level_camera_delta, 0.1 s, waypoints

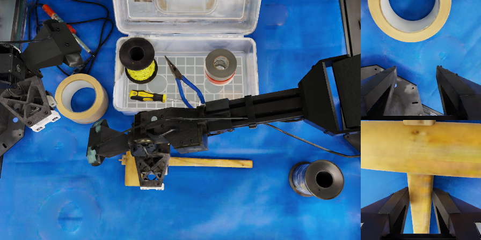R -51 660 45, 2 98 -18, 2 18 98, 21. L -265 535 154, -1 100 0, 56 0 -83, 35. Camera 678, 0 98 21, 100 0 0

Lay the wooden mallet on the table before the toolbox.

R499498499500501500479 L500500500499501500501
